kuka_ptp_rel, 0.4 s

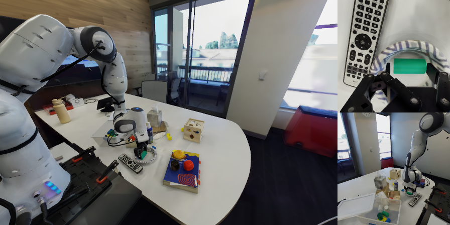R joints -4 46 0 -135 32 181 43, 429 -71 30, -1 1 -100, 98 18 -1, 71. Camera -7 -537 643, 78 45 -43, 50 -87 -1

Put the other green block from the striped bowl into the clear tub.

PTP_REL {A1 0.02, A2 0.06, A3 0.03, A4 -0.12, A5 -0.13, A6 0.31, A7 0.18}
GRIP(20.1)
